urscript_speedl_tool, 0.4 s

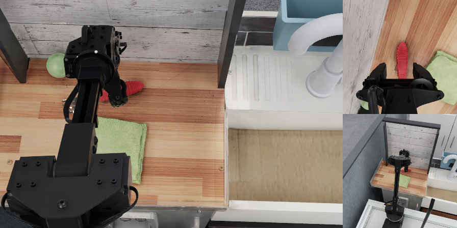R -91 730 307, 0 100 3, 30 3 -95, 48. Camera 904, 0 94 33, 100 0 0

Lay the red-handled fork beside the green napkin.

speedl(in_tool([0.000, 0.001, 0.027, 0.00, 0.00, 0.00]), a=5)
rq_move(0)
